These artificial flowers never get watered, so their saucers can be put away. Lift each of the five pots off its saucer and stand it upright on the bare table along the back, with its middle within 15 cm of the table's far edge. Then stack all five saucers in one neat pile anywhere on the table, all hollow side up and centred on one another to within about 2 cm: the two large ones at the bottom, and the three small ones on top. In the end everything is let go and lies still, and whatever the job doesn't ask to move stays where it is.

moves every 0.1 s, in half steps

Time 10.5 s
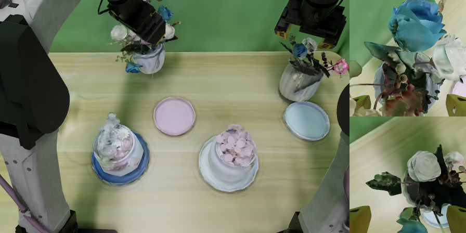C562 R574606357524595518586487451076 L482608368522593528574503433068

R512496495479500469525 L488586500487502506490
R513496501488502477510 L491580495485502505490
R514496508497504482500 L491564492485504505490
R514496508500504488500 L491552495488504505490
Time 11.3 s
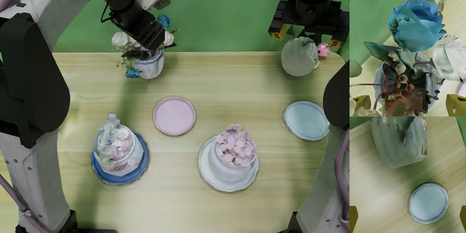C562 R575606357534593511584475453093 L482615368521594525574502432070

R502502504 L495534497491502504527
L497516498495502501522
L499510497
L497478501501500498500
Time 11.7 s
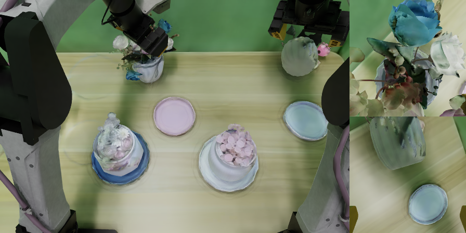C562 R575606357535593511584474452093 L481617368520595524573502432094

L495444504506500497500
L488406493510500494500
L483380486514500492500
L483382474515500490500
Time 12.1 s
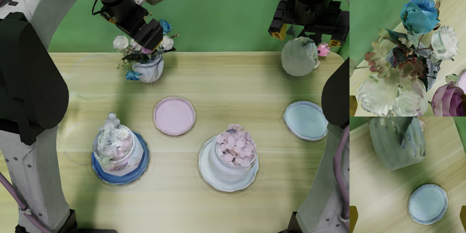C562 R575606357535593511584474452093 L478609367520595524574502433094

L488378472520502486500
L492408449517500487488
L492440426510498490488
L488482389501496494494
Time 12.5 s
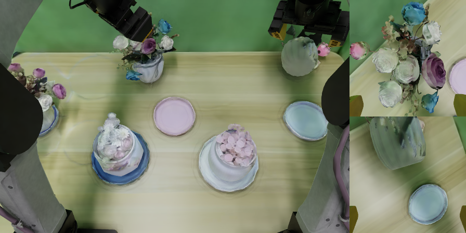C562 R575606357535593511584474452093 L474598359523592532574504433082

L484508368496492495500
L482522351494488499500
L481524346493486500500
L479526345495484501500
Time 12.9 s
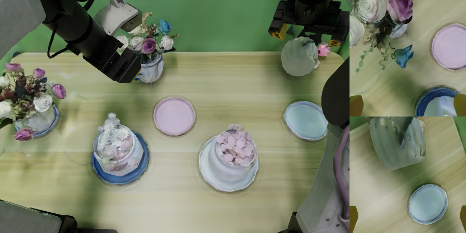C562 R575606357535593511584474452093 L469603334521593529578502437082

L482530347494484503500
L482534351494484503500
L482536356494484503500
L482532379493486505500
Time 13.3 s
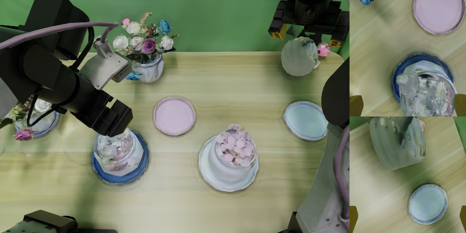C562 R575606357535593511584474452093 L466608310518594528581502442082

L484526403493486505500
L492518447494490503500
L494512471495492501500
L497506485496496502500
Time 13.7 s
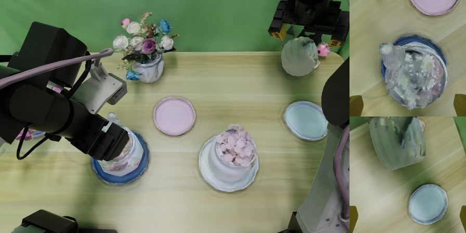C562 R575606357535593511584474452093 L465610302517595527583501445082

L499506486
L499504486
L501504487
L499502490
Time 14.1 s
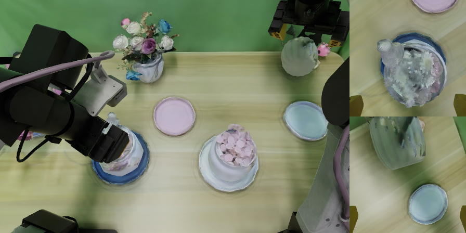C562 R575606357535593511584474452093 L464611301516595526584501445082

L500502493
L500502496
hold
hold
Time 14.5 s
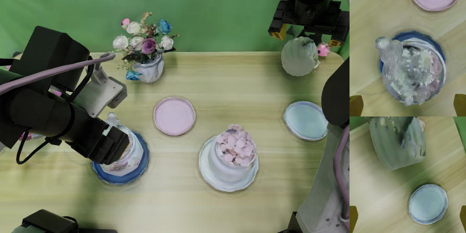C562 R575606357535593511584474452093 L464611300515595526584501445082

hold
R510514503501490505500 L504518498498500499500
R519530507504482514500 L508536498497500498500
R533554503502470524500 L513554505
R552558493503460532500 L516560512
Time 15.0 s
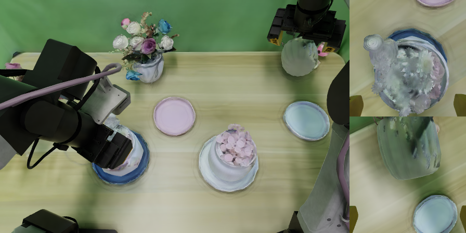C562 R578615360526595515589482458093 L465617300516595525584501445082

R551544492505456535500 L512554511
R536534493506454534500 L508544509
R510512494507464525500 L507524508
R494498494507474516500 L506510506
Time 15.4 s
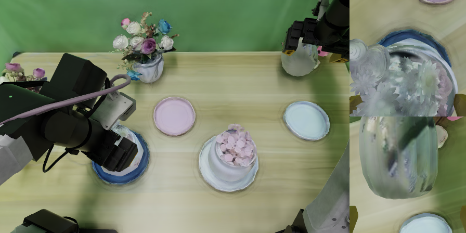C562 R586622360510598518596495473093 L467624301516596524584500445082

R490490494507484508500 L503504506
R492488493504492505500 L503504506
R497486494505496503500 L503504506
R499484495 L503504506
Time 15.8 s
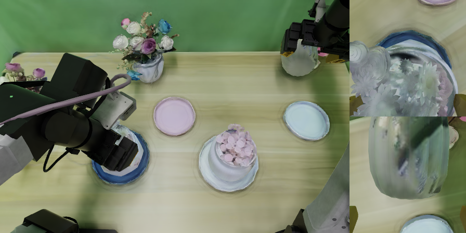C562 R585623360506598519597498478093 L467624301516596525584500446082

R500484496 L502502504498502499460
R502482497 L501502503497502501460
R504488498 L502492508501502498460
R505498499 L504480514505500499460
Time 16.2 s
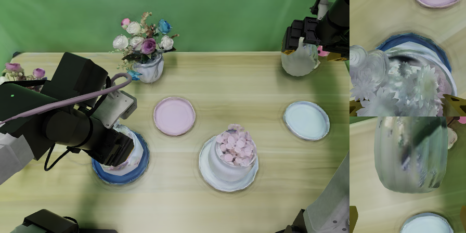C562 R584621360505598521598499478093 L467623302516595525584500445058

R505504499 L504450516506500497460
R503504499 L504426516506500497460
R500504500 L502418508505500499490
L503418511508500498490
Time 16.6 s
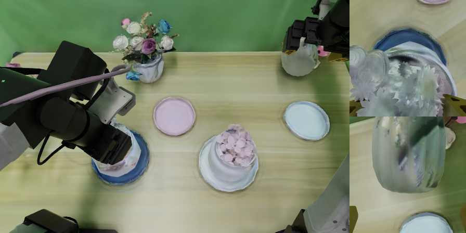C562 R585621360506598521598499478093 L467618300514597521584499445058

L501442510506500497490
L504458514509500496490
L504466516511500497490
L504466516511500497490
L504466516511500497490
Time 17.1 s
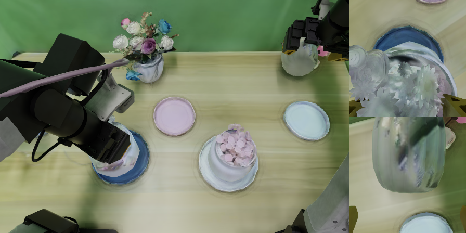C562 R585621360506598521598499478093 L466616300514597520584499446058

L505466515512502495490
L505472512509502496490
L501482505506500497490
L499488502
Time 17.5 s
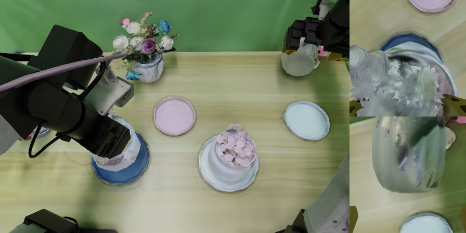C562 R585621360506598521598499478093 L467613302515596523584500445058

L499492502
L499496502
hold
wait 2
R501522505 L490500525500496500490
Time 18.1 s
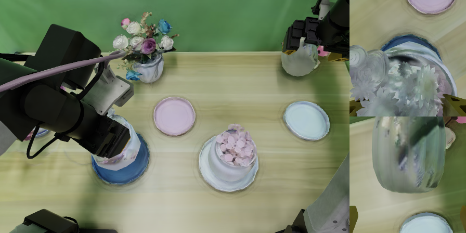C562 R585621360506597522598499478093 L467612302516596524584500445058

R502542508 L480502546500490500490
R504566509496498500500 L462506594498482499490
R503582506492498502500 L451512624498478499490
R503574502492498502500 L444514645498474499490
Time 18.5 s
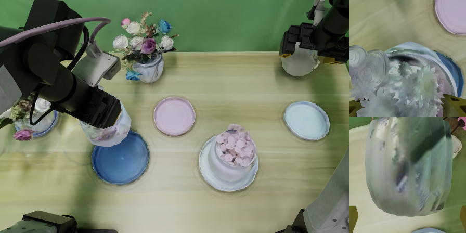C562 R585628363506597523598499478093 L460612318511596526590501457058

R501558498492498502500 L443514647498474499490
R501542498 L442514649499472497490
R502536501 L440514652499472497490
R501540498 L440516643498470496490
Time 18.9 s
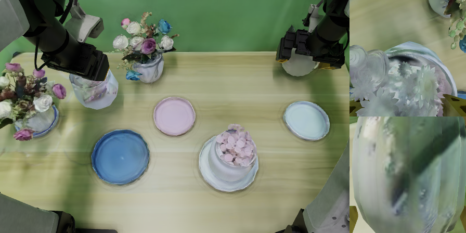C562 R586633363506597523598499478093 L449613344507596528596502471058

R501542498 L443518638499470497490
R502536497 L455526601498474496490
R500528496 L467534569497478498490
R501520494 L479550536495484497490
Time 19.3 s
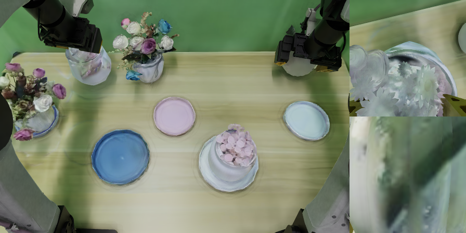C562 R586636364506597522598499478093 L443615361505595530598501481058

R500518496 L485560522497488498490
R500518496496498500489 L489564512497490498490
R500518496496498500489 L492568498492492498490
R500516496496498500494 L495566485487494499490
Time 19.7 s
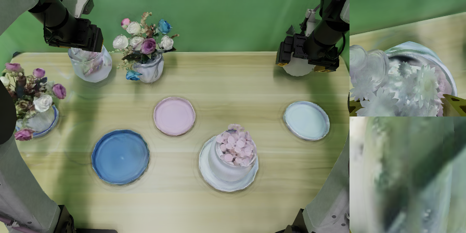C562 R586636364506597522598499478084 L442619365504594533599501483058

R500514496 L495556485487494499490
R500514496 L494544487489494498490
R500512496 L494538490491494499490
R502512497 L494538490491494499490
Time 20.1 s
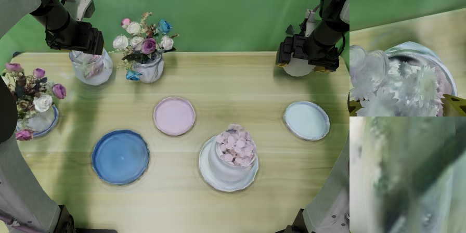C562 R586637363505598521598499479083 L442621365504595531599501483058

R502510497 L494538490491494499490
R501506498 L495530488492496498525
R502494501 L495516493494496499525
R501482505 L497504498498498499521
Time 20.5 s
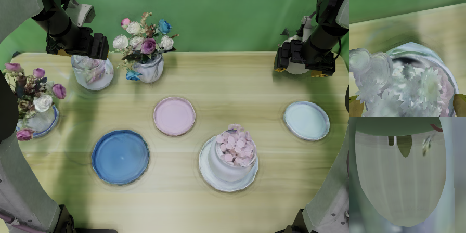C562 R585640362505598518598499479082 L441624364504596529599500485081

R503480506505502499500 L499504497
R501480505505502499500 L497470501504500500500
R501480505505502499500 L497436505512500500500
R501480505 L495398493519498499500
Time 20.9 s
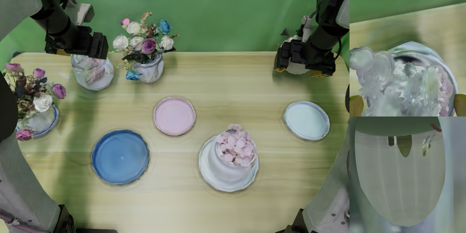C562 R585640362505598518598499479082 L441622363504596529599500486082

R501480505 L493366480526498499500
R501482505 L477358456524482498512
R501482505 L461368443520466498512
R501484505 L438400423508442498506
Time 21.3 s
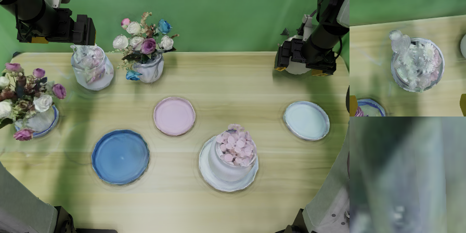C562 R585639363505598519598499479082 L437604356501592538600500496093

R501488503 L423426409499424497500
R501494503 L410458400495410497500
L406484395492404498500
L408514387489402496500
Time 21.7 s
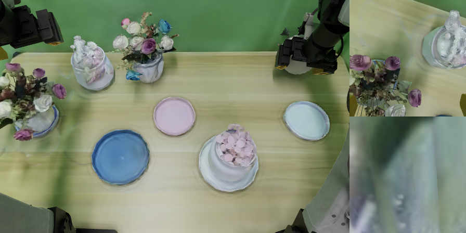C562 R585638363505598520598499479082 L423597341487594533592499539094

L411534386487404495500
L430536404489420496500
L448532422490436497500
L473518450496462500500
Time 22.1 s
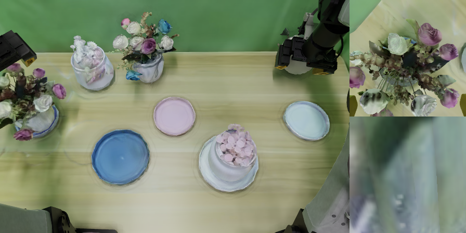C562 R585638363505598520598499479082 L411603328479596520569500572094

L488506468497478501500
L498498480499490502500
L500496484
L500498484
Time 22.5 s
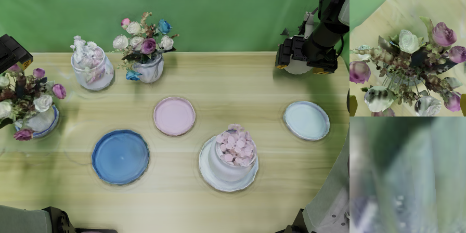C562 R586638363505598520598499479082 L410603327478596519564500576094

L500498484
L500498488
L501500491
L501502494
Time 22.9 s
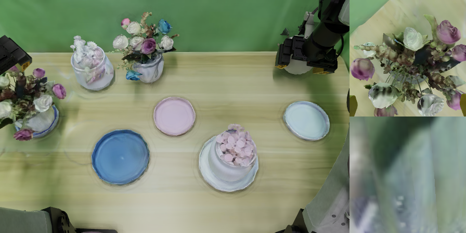C562 R586638363505598521598499479082 L410603325477596518564501577094

hold
hold
hold
hold
R499484497502500501511 L491524504
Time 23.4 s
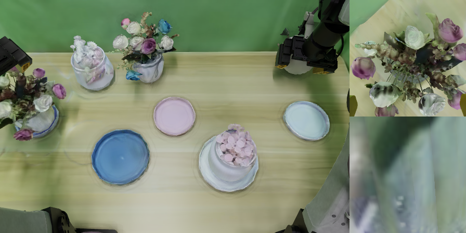C562 R586638363505598521598499479085 L410604325477596518564501577094

R499466495502498501512 L481546510
R500450512515496497506 L474572517
R503440534534492494500 L475590520
R505444551543488493500 L483588518495504497500
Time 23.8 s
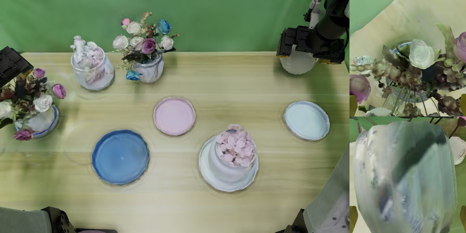C562 R587629369508594534598499479093 L406613327475595520562500579094

R500468539538484494500 L489578512491506495500
R497496526527484497500 L494546510495506497500
R494512518519484499500 L498526511498506496500
R492516502509486501500 L501516510498506496500
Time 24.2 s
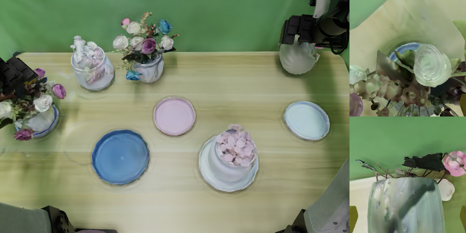C562 R588625377511584553599498484093 L405619327475595518562501579094

R491514492502490504500 L501516510498504496500
R489512487498492503500 L500516512498504496500
R491510488498494503500 L500516512499504497500
R493510489498494503500 L501510510499504497460
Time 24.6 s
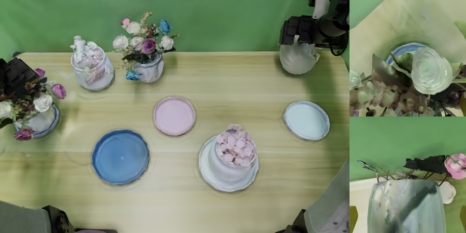C562 R588625377510584554599498485093 L404621328476596517563501578085

R493510489498494503500 L501502505501504498460
R493510492498494503500 L498490511503502499460
R494506494 L493480519506502501460
R497504498 L492452521508500502460
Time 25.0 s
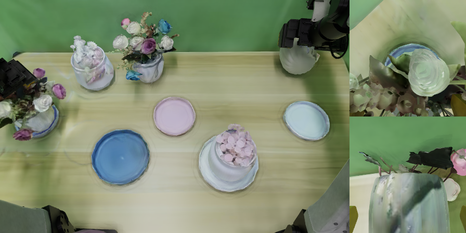C562 R587626376507584553599499488093 L404621328477596517564501577077

L493426519510500503490
L497418510506500501490
L498420503505500503490
L497442501
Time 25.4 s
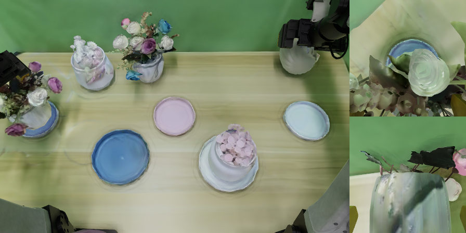C562 R587626376507585553599499488093 L405614327479597515564502577077

L496460507507500504490
L494466510509498505490
L494466510509498505490
L494466510509498505490
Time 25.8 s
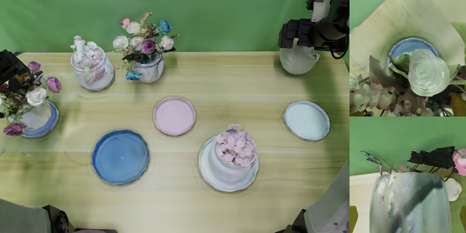C562 R587626376507585553599499488093 L405613327480597514564502577077

L494466510509498505490
L495472509509498505490
L496482502505498503490
L498488499
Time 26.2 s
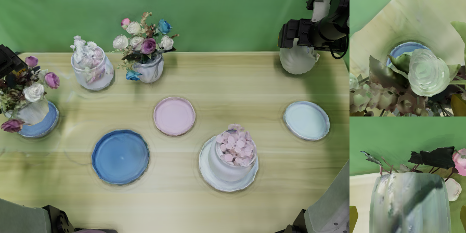C562 R587626376507584553599499488093 L405610328479596516564501577077

L498488499
L498488499
L498490499
L498492499
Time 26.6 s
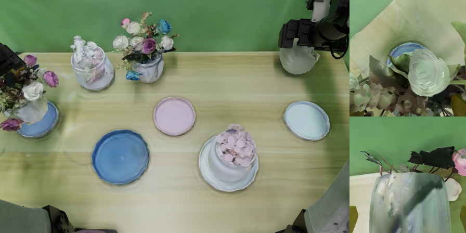C562 R587626376507584553599499488093 L405609328478596517564501577077

hold
hold
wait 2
R501518505500498500500 L495502520499506502490
R504538509497496501500 L492504542500510500490
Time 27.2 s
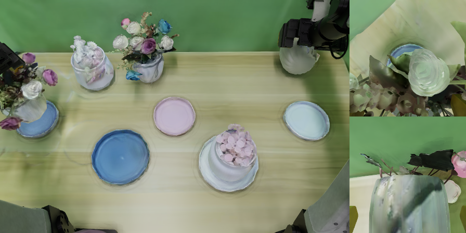C562 R587626376507584554599499488093 L404607330477595519564500577077

R502546508495494501500 L484512583500522500490
R500556504492494502500 L483530613494532499490
R498564503491494504500 L483542633490540497490
R495568501489496503500 L490542645493546496490
